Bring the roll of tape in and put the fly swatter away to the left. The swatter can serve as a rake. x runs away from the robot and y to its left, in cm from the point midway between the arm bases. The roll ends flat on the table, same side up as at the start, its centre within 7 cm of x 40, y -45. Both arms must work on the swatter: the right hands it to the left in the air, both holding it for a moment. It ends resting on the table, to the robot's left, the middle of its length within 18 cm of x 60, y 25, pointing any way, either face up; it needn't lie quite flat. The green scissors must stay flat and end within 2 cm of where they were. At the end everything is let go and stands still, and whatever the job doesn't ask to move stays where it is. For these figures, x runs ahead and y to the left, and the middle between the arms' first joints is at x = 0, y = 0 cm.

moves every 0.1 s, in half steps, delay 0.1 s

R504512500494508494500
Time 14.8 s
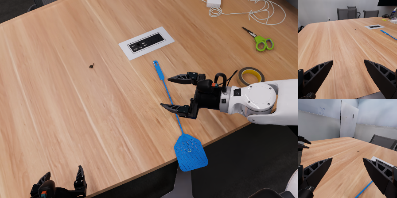C559 R514654349409527532530488595086e627583297 L437679295486554583598498518086e412597185

R508522498489516492500
R511528492483524489491
R512536490478526486491
R511538488479526484489
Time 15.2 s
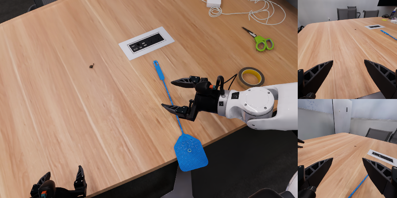C559 R517659350416536541542495590081e627583297 L437679295486554583598498518086e412597185

R512536490480526487493
R510534490478528486491
R512532495478530486494
R504532488481522485491
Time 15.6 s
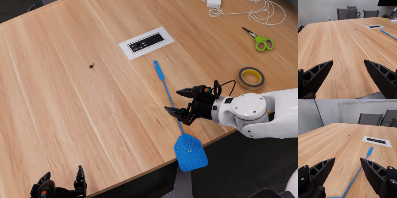C559 R521667349432552551561503579069e626584298 L437679295486554583598498518086e412597185

R508536489481524485494
R510536490481526485492
R508536489481526485494
R509536491481524485491
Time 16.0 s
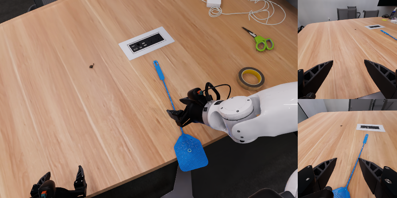C559 R524675348449567554576506565059e617578308 L437679295486554583598498518086e412597185

R506538492481524485494
R509538496481526485492
R509538496481526485495
R507536499482524486493
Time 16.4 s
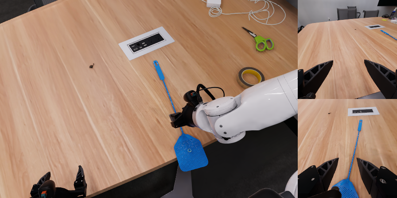C559 R527684345470581550589505545048e605576316 L437679295486554583598498518086e412597185

R504532500485520490495
R504526502489516492500
R503514504494510494500
R501512503496508495500
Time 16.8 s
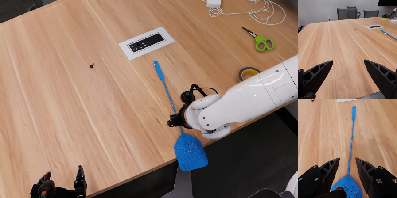C559 R528689345480587546594503535043e599577320 L437679295486554583598498518086e412597185

R503514499496508495500
R502516501496508495500
R502514501493508496500
R502514501493508496500
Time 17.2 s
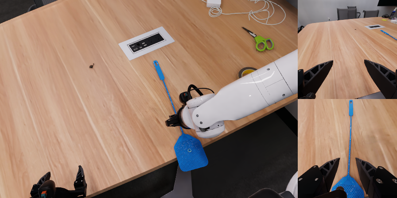C559 R529692345486589543596502529043e596578322 L437679295486554583598498518086e412597185

R502514501496508495500
R502510501497504496500
R499504502
hold
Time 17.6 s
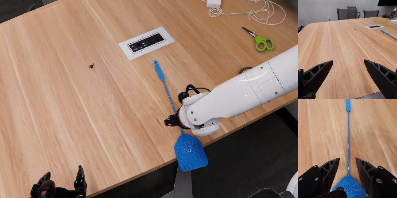C559 R530694345490591541597500525043e593579323 L437679295486554583598498518086e412597185

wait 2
R500506500500500500492
R503512499500500500492
R504512500500498500495
R504514502500498500493
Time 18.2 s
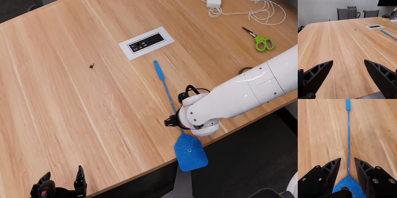C559 R530696345489591541597500526036e593580323 L437679295486554583598498518086e412597185

R504514502500500500494
R504512500
R504512502500500500495
R502514501500500500495
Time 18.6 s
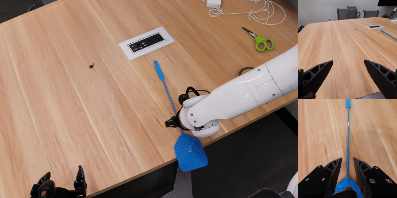C559 R530698345489591540597500526029e592581323 L437679295486554583598498518086e412597185

R502514501
R500510500
R502508501
R502508501
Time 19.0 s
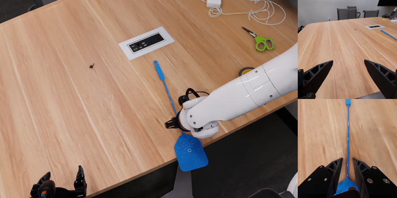C559 R530700345489591540597500526026e591582324 L437679295486554583598498518086e412597185

R502508501
R500508500
R500510500
R504514497
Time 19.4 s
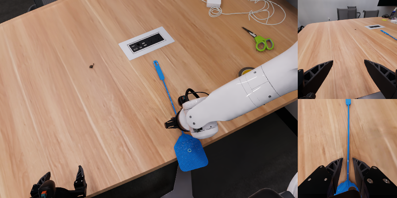C559 R529700346488590541597501526026e591582324 L437679295486554583598498518086e412597185

R500500500
R500500500500500500500
R504502497
hold
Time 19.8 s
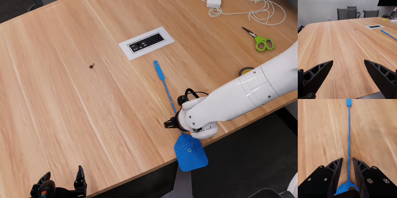C559 R529700346488590541597501526026e591583324 L437679295486554583598498518086e412597185

R503502499500500500475
R503502499500500500475
R503502499500500500488
hold
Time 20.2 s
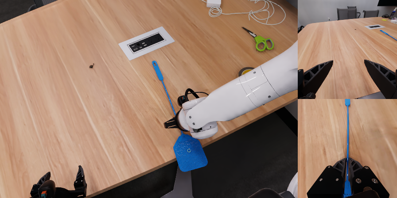C559 R529701346488590541597501526005e591583324 L437679295486554583598498518086e412597185

hold
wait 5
R498480499500492500497 L510492507496510503500
R498460499500484500497 L518486517494520503500
R490446502500472500497 L526474528493526505492
